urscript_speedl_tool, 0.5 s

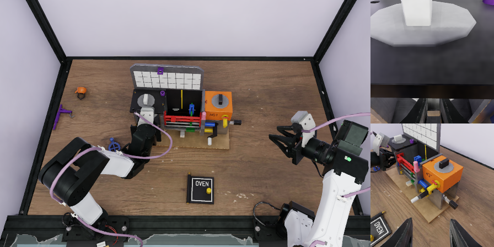R 269 712 392, -66 37 65, 70 -1 71, 33. L -125 876 546, 5 31 95, 100 -2 -5, 12. Camera 979, 1 86 51, 100 -1 0

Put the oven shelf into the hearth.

speedl(in_tool([0.000, 0.000, 0.000, 0.00, 0.00, 0.00]), a=5) # right
rq_move(167) # right
speedl(in_tool([0.000, 0.001, 0.000, 0.00, -0.08, 0.03]), a=5) # left
rq_move(255) # left
